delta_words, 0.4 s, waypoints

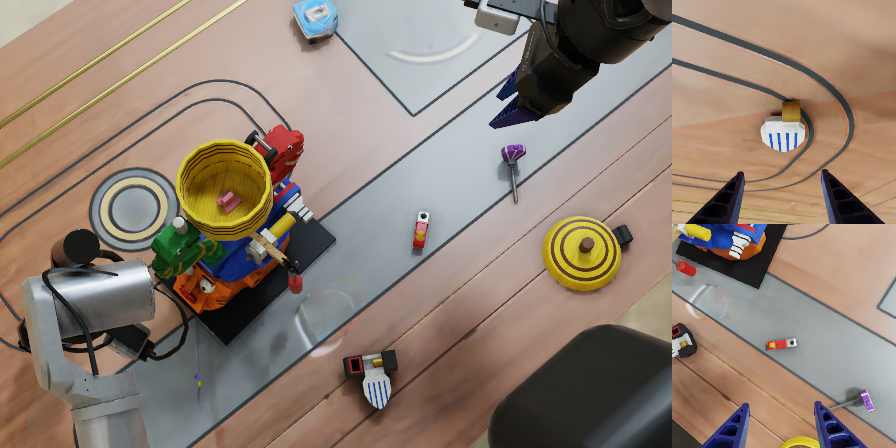R 181 928 473, -49 87 -7, 29 24 93, 41. L -367 1147 302, -39 90 18, -42 0 -91, 50. Camera 1201, 0 94 34, 100 0 0

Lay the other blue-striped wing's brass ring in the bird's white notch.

R up 2 away 1 tipaway 0 close 1 L left 14 down 40 away 6 tipaway 0 open 1
